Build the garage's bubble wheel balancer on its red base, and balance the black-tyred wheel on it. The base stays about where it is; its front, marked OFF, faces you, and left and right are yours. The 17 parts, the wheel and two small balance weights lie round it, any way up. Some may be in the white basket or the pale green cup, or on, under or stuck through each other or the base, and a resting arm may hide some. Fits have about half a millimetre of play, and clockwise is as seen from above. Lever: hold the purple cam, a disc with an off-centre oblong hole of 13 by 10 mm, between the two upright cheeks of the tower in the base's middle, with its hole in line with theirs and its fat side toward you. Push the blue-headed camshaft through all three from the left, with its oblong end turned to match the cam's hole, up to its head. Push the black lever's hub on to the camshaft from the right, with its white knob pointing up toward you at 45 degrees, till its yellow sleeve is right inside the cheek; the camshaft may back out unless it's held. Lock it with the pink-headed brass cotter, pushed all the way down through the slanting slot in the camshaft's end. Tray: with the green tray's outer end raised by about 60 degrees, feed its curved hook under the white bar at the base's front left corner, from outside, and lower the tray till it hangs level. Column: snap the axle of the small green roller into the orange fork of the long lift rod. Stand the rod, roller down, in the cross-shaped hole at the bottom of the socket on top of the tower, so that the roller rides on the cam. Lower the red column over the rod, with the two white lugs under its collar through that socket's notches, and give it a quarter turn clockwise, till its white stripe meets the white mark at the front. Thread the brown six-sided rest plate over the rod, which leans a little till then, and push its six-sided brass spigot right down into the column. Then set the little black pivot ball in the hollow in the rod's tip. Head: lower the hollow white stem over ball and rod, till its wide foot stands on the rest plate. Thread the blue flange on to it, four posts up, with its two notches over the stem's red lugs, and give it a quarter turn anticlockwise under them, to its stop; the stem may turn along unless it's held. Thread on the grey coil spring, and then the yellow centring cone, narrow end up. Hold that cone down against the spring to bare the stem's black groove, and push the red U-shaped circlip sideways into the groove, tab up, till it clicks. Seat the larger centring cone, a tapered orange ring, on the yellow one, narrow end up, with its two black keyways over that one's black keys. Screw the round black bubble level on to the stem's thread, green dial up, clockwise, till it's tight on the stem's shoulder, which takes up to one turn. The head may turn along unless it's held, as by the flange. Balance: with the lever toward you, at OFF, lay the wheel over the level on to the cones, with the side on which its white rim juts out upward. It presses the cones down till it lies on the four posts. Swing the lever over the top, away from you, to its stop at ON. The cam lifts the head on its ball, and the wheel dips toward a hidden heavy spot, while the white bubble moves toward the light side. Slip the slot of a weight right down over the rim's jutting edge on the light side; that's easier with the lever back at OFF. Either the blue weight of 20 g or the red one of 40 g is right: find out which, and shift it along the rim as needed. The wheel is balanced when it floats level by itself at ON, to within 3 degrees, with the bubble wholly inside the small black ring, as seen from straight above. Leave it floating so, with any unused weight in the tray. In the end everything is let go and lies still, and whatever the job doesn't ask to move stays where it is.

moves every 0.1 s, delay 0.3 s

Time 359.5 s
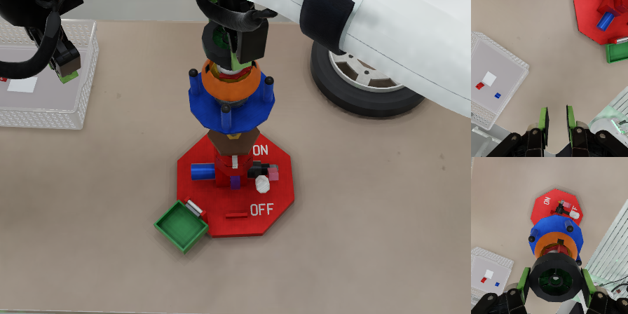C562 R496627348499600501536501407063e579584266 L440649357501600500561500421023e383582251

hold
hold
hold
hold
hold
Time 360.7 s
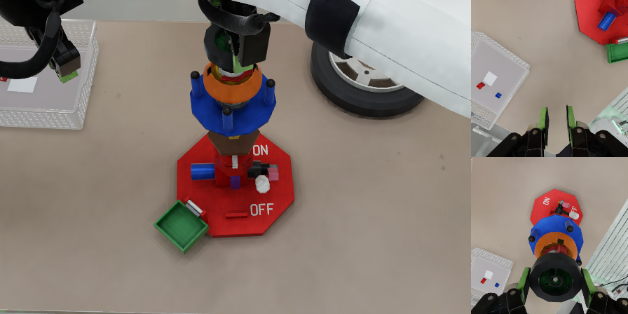C562 R496629348499600501536501407063e580584265 L440649357501600501562500421023e383582251

R500526500
R500529500
R500529500
R500523500
R500517500
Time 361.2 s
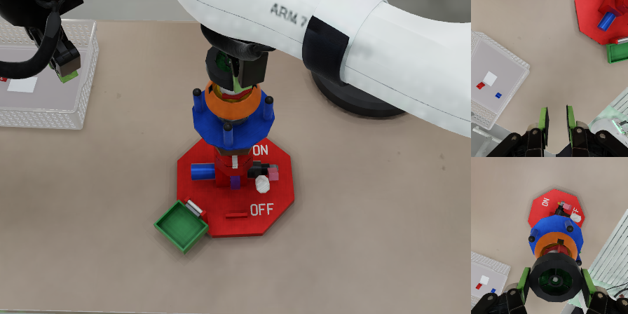C562 R496642348499600501536501407063e582583264 L440649357501600501562500421023e383582251

R500508500
R501505500
R501502500
hold
hold
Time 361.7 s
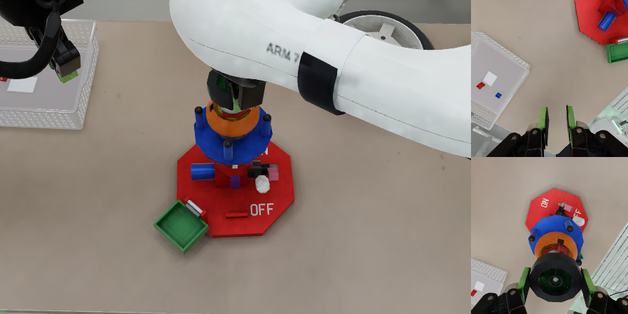C562 R496648348499600501536502407063e583583264 L440649357501600501562500421023e383582251

hold
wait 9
R500502500500499499518
R500502500500499499518
R500502501499500499518
R499499501499500500513
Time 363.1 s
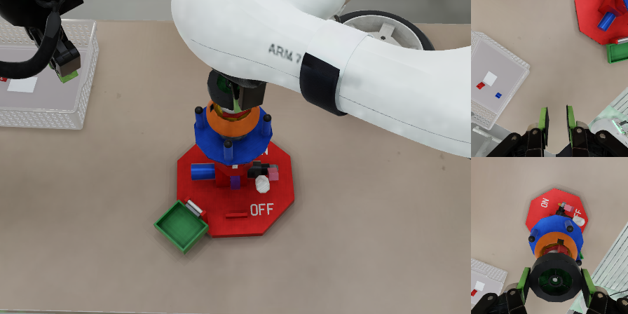C562 R496648348499600501536502407063e583583264 L440649357501600501562500421023e383582251

R499496500500500501505
R500498499
hold
hold
hold
